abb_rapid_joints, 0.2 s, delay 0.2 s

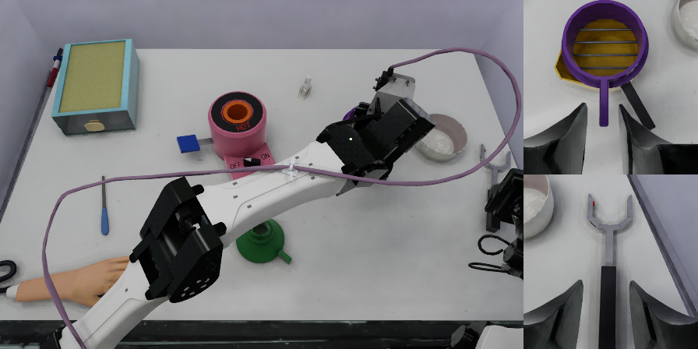R joints -35 84 18 42 -15 -7, 313 -477 66, 89 -29 -36, -31 -95 1, 40. L joints -61 142 133 -32 -33 -25, 384 -192 134, 79 -27 -54, -33 -94 -1, 27. Camera -35 16 727, 51 -1 -86, -1 -100 1
T_ROB_R: MoveAbsJ [-34.8,83.9,18.2,42.3,-14.9,-7.3], vmax, fine, tool0;
T_ROB_R: g_MoveTo 40.2;
T_ROB_L: MoveAbsJ [-60.6,141.8,132.6,-31.9,-33.0,-24.8], vmax, fine, tool0;
T_ROB_L: g_MoveTo 26.8;

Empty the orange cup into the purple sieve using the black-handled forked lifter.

T_ROB_R: MoveAbsJ [-35.7,83.8,16.8,44.5,-15.9,-7.3], vmax, fine, tool0;
T_ROB_R: g_MoveTo 41.5;
T_ROB_L: MoveAbsJ [-60.6,141.8,132.6,-31.9,-33.0,-24.9], vmax, fine, tool0;
T_ROB_L: g_MoveTo 27.2;
